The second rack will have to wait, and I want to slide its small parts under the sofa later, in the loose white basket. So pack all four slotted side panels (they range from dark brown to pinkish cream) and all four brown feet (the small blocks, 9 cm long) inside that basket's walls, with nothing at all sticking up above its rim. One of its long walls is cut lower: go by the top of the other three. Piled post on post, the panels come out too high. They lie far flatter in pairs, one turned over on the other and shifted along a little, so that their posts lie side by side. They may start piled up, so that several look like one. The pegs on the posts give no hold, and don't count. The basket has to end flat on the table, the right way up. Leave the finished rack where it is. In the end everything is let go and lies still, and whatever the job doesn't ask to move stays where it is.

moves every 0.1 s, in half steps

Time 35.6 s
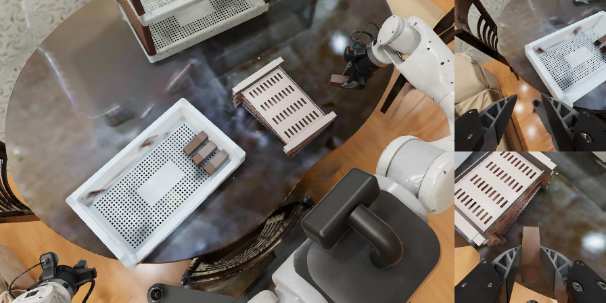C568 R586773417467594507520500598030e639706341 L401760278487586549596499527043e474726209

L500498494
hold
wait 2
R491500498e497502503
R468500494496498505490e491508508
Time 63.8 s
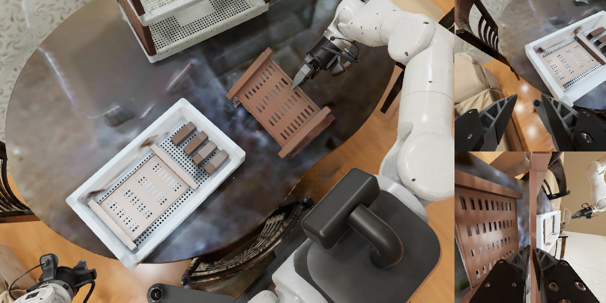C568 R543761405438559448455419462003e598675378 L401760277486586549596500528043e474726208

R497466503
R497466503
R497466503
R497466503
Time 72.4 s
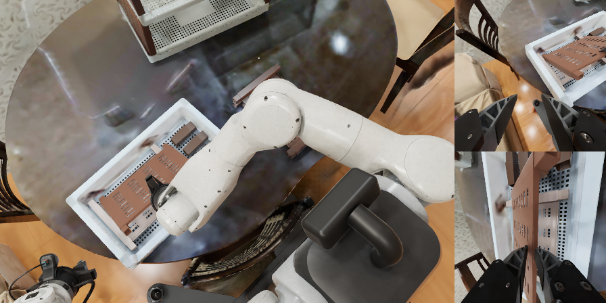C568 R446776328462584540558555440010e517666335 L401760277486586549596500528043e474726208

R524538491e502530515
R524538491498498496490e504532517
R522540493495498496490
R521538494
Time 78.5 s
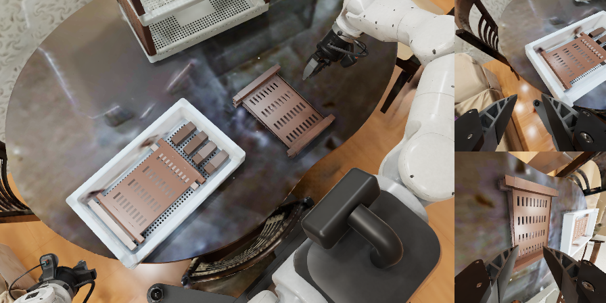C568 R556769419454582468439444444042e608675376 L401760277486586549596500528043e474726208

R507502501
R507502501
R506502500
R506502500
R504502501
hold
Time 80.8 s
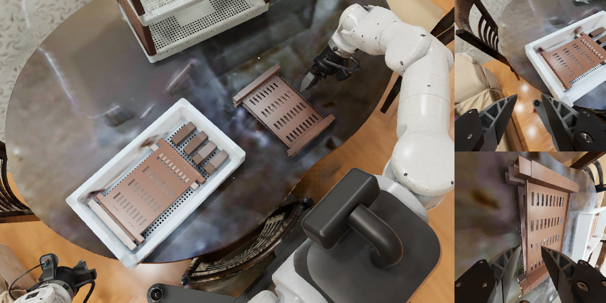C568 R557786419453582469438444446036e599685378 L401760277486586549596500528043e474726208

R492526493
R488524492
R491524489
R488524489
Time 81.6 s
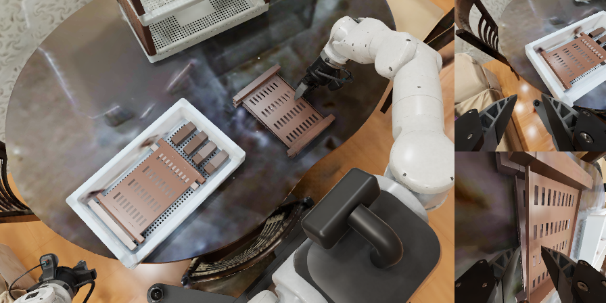C568 R553795415454583469438444445036e595690378 L401760277486586549596500528043e474726208

R486506488495500506500
R488500492489500512500
R495506493493500508500
R495510490
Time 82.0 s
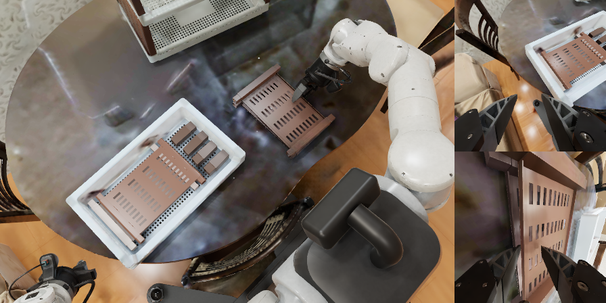C568 R551795413449579465441438448036e593693377 L401760277486586549596500528043e474726208

R494504495500500500463
R496502502500500500463
R500500503500500500471
R502502501501500498472
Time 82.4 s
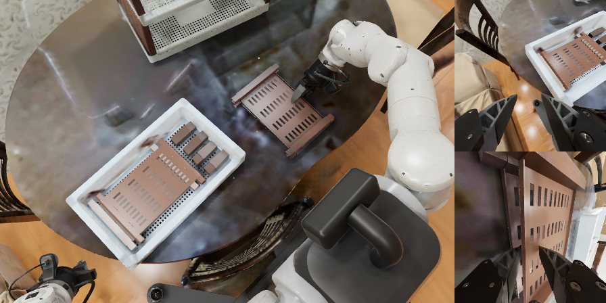C568 R550795413449578464441438448028e593693377 L401760277486586549596500528043e474726208

R503496500501500498472
R503492500
R502484501
R502478501499500502490
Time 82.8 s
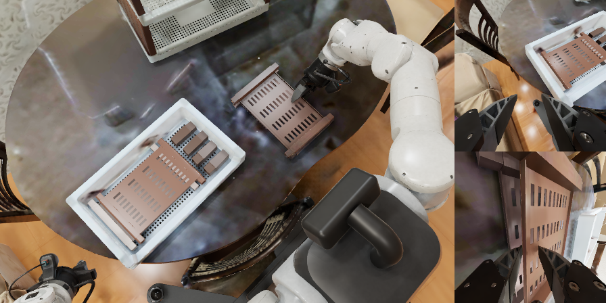C568 R550794413449578465441438448026e594691377 L401760277486586549596500528043e474726208

R500474500496500505474
R498472499493500508476
R498472499493500508479
R498474499495500506482
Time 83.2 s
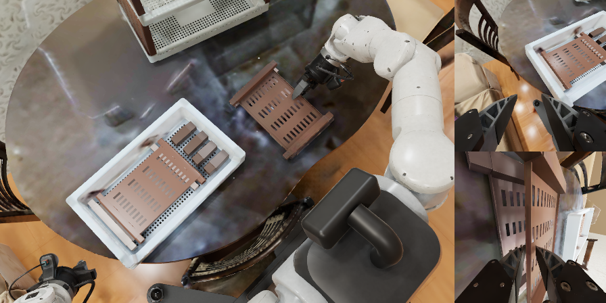C568 R548788412445574461445432451016e595690378 L401760277486586549596500528043e474726208

R498474496495500506484
R497472495493502508485
R495472496493502508487
R494474495495500506488
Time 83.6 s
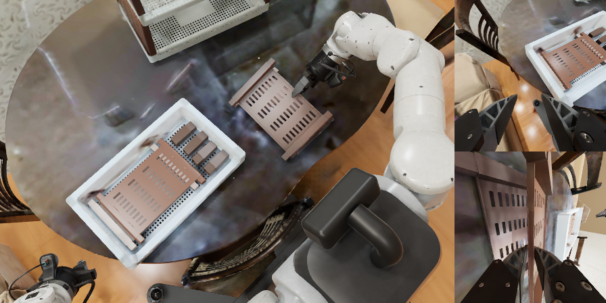C568 R547782410441569458449427454010e596688378 L401760277486586549596500528043e474726208

R492474493495500506490
R491474492493500508491
R492474493495500506492
R492476493496500505494
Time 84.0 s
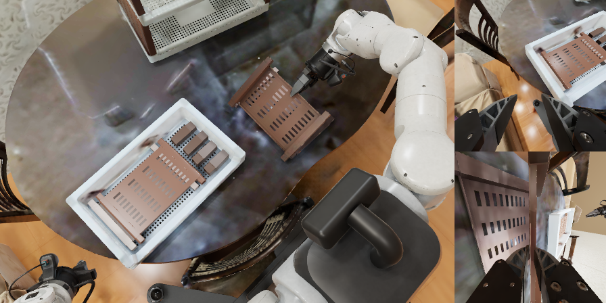C568 R545777408438564454452423457005e597686378 L401760277486586549596500528043e474726208

R491476492497502503495
R489476491
R492474493
R490468496
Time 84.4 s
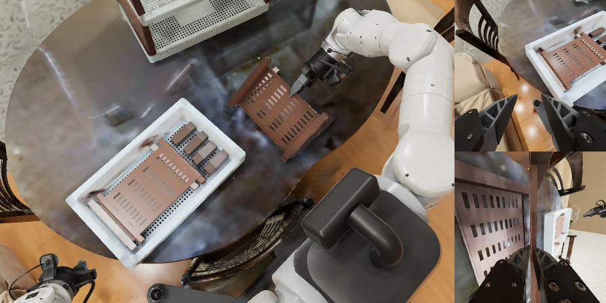C568 R543773406438563454452423458003e601682378 L401760277486586549596500528043e474726208

R491466498
R494466500
R497466503
R497466503
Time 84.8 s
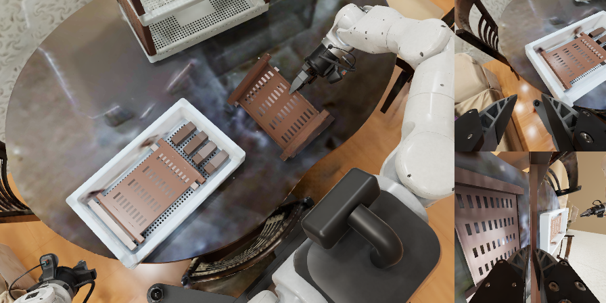C568 R542768405438563454452423458003e604678377 L401760277486586549596500528043e474726208

R497466503
R499464504
R499464504
R498464506e507478498
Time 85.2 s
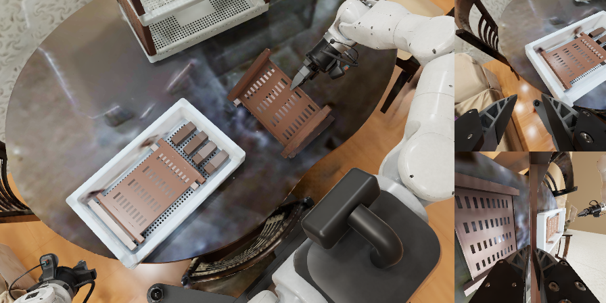C568 R543762405438563454452423459003e607675376 L401760277486586549596500528043e474726208

R496466505e504478498
R493462505
R492460503
R499466504
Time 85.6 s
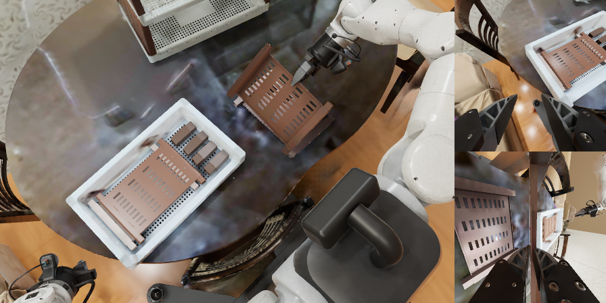C568 R542756406438563454452423458003e609671375 L401760277486586549596500528043e474726208

R497476503
R497488503e496492502
Re493494502
R496494502
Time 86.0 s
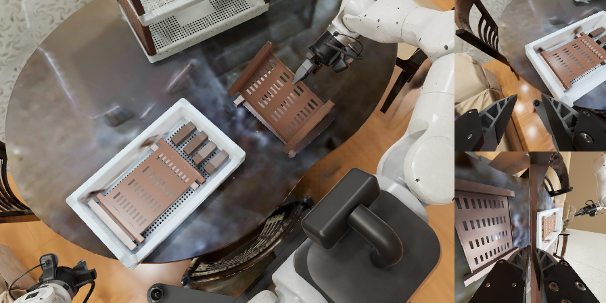C568 R543755406438564454452423458003e610670375 L401760277486586549596500528043e474726208

R494494500
R494496500
hold
hold
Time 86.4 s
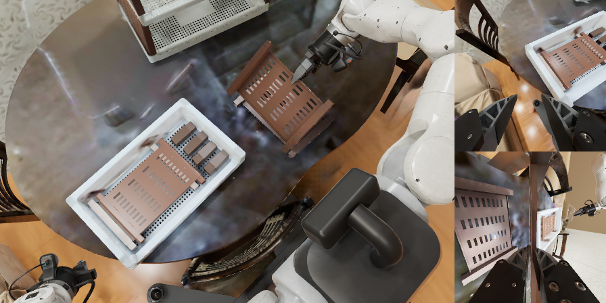C568 R542754406437563454452423458003e609670375 L401760277486586549596500528043e474726208

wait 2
R503504508503498497497e492496503
R516514530513496482497e475484507
R536522566526496464497e458468511
R549504601539496452497e443450511
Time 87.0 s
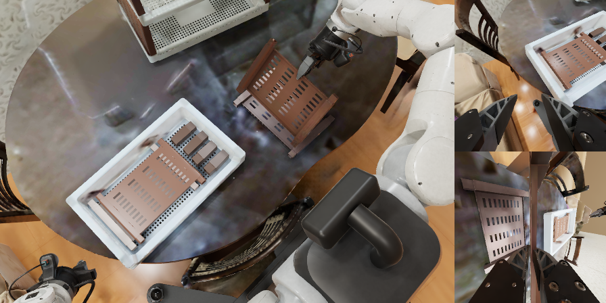C568 R549758414451578462440438449003e604666376 L401760277486586549596500528043e474726208

R563474635549496444497e434436506
R570436654554496444497e433430500
R572406655555498449497e440432493
R561398630548500460497e454440489
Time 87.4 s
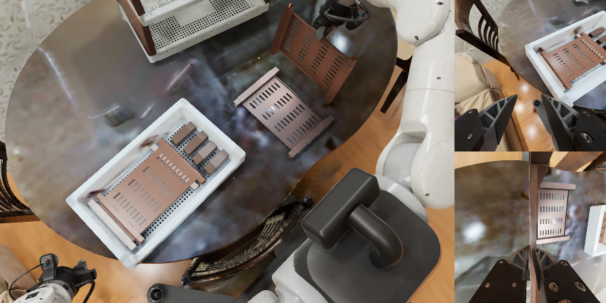C568 R565747443485599493426484435003e593654376 L401760277486586549596500528043e474726208

R537420585532500475497e471458491
R511460536514500491497e486482495
R502488510
hold
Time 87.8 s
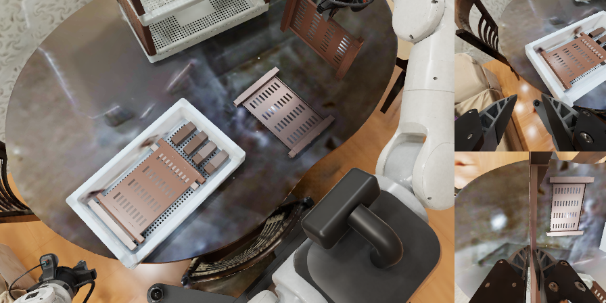C568 R567740450492600503425496434003e590650375 L401760277486586549596500528043e474726208

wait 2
L502502504e499500502
L508508518501504498500e498502506
L520516541504508495500e499506513
L530524563508510494500e499512523
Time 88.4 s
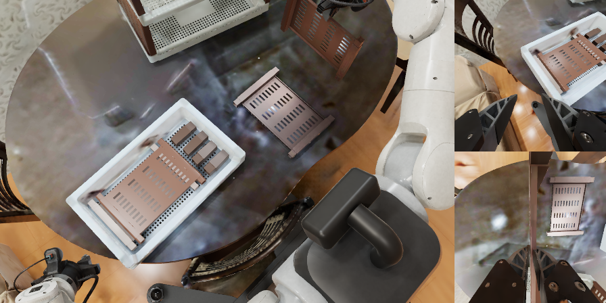C568 R568740450492600503425496434003e590650375 L403762283489586551597498524043e474727210

L542530582512514492500e501516530
L555534601514518491500e500518537
L569534619515520489500e499520544
L583530636516522488500e498520551
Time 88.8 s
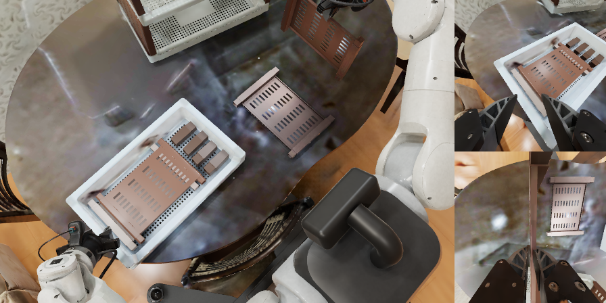C568 R568740450492600503425496434003e590650375 L415768304502580560599489511043e474730218

L599524648519526487500e497518558
L614518658519528487500e497518564
L632510662519528487500e499516571
L647500666519530487500e500512577
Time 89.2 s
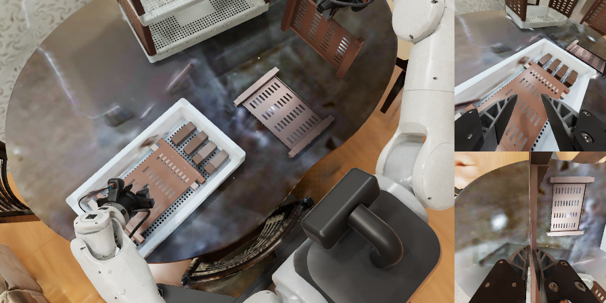C568 R568740450492600503425496434003e590650375 L440771336521570568598480490043e474734231

L663490660519532487500e500508579
L675482652518532489500e500502582
L685478640516532490500e500496585
L696476625514532491500e502492586
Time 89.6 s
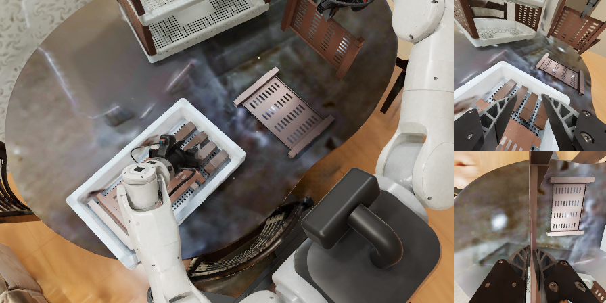C568 R568740450492600503425496434003e590650375 L476767366542558570591475467043e474734247

L699476607511532494500e502486589
L699478588508532497500e503480588
L694484566504532501500e505474586
L685494547502530504500e507470583
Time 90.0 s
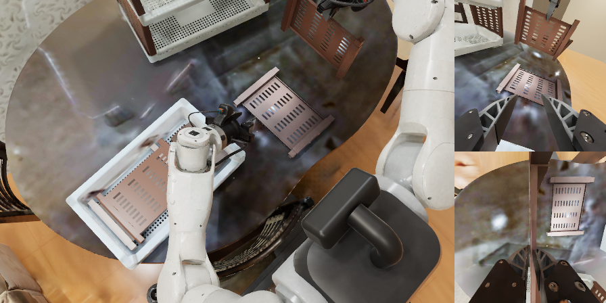C568 R568740450492600503425496434003e590650375 L516763382558553562581474447043e475730264

L674504529501526508500e510466580
L657516515498524511500e512464574
L639526502497522516500e513462570
L613538492497518519500e513460564
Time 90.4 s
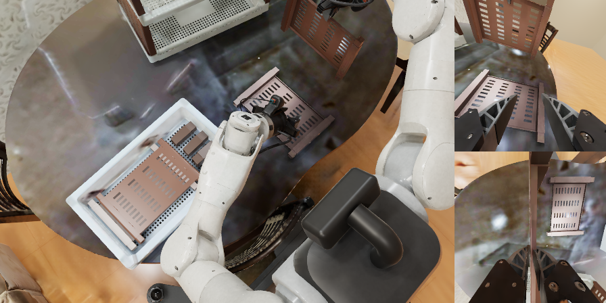C568 R568740450492600503425496434003e590650375 L547766385562558552574479436043e478723278

L593548485496516520500e514460557
L570554481495514524500e516460554
L550554482496512526500e516460549
L532552485497508524500e514462542
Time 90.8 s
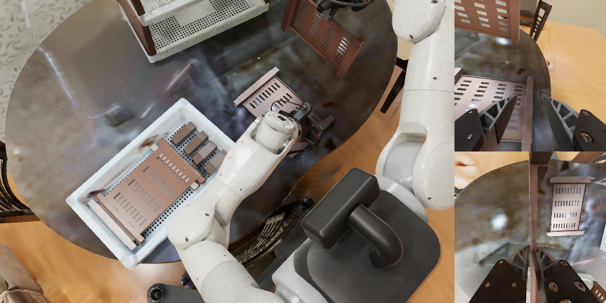C568 R568740450492600503425496434003e590650375 L561776381557569545570487430043e481716288

L513552488497506524500e514466536
L502546489499506523500e513470530
L495538493501504520500e512474523
L490532496501502517500e508480518
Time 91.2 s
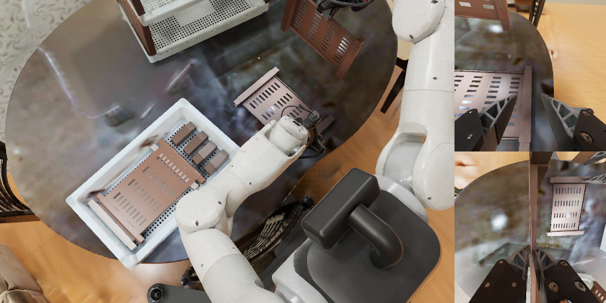C568 R568740450492600503425496434003e590650375 L562784378548577542569497428043e483710294

L490524499499500513500e507484514
L493512502501500508500e505490510
L495504503e502496504
L495500503
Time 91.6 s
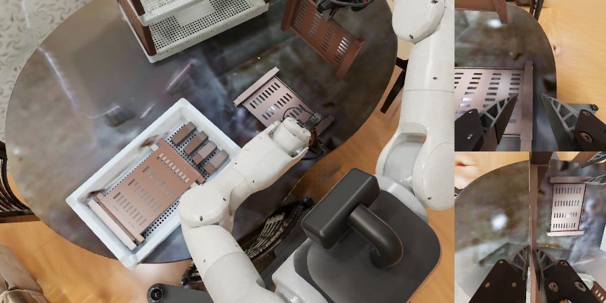C568 R568740450492600503425496434003e590650375 L561787378545579542569500428043e484709295

L497500503
L497500503
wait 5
L499512502
L500524503
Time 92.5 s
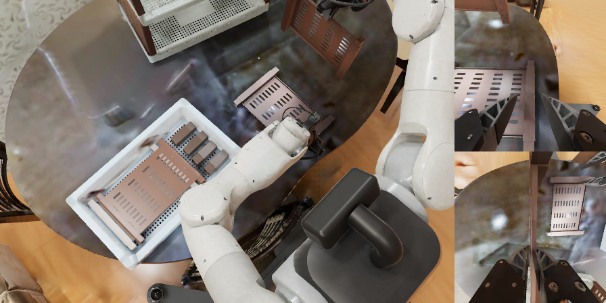C568 R568740450492600503425496434003e590650375 L561788379544579543569501428043e485709296

L503530500
L507530498498502499500
L507530501
L507530504
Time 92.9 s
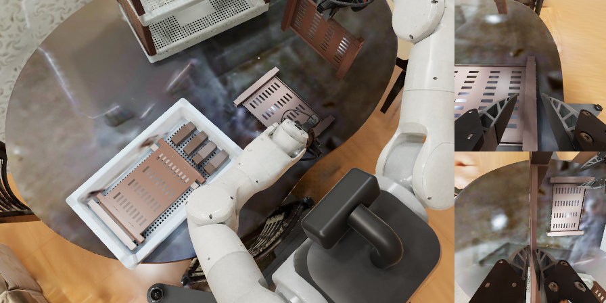C568 R568740450492600503425496434003e590650375 L561793380545579543568501427043e488710296

L512528505
L513526506
L512520505
L509516502
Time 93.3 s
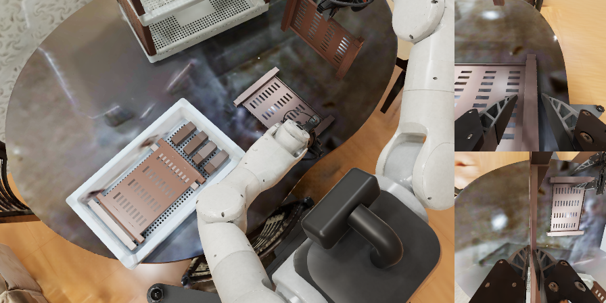C568 R568740450492600503425496434003e590650375 L563797382545579542568501427043e493712297

L506510500498500499460e511514494
L505506497498500499460e505514491
L504502495498500499470
L500502494498500499478
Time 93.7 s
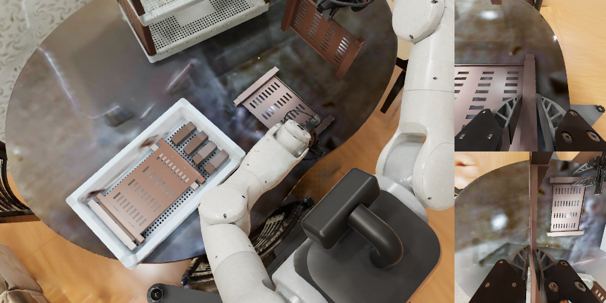C568 R568740450492600503425496434003e590650375 L564798382545579542568501427022e494713297

L498492496498500499478
L501480496498500499478
L504470498
L504466501
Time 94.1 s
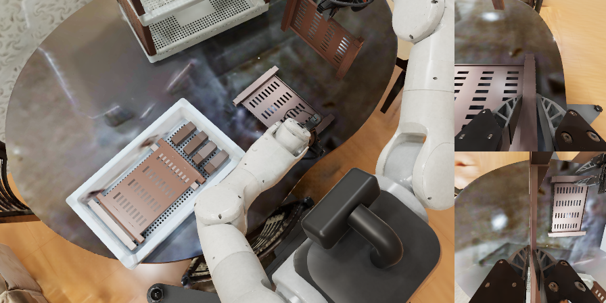C568 R568740450492600503425496434003e590650375 L563794382545579542568500427022e492712296

L503466500
L503466500e488500495
L504466501e490502494
L507468498
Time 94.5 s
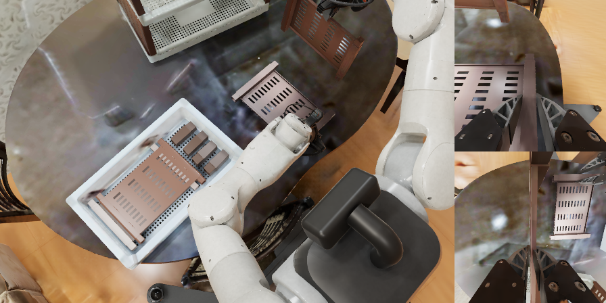C568 R568740450492600503425496434003e590650375 L563788382545579542568500427022e489712296

L508468497
L504466498
L504466501
L504466501
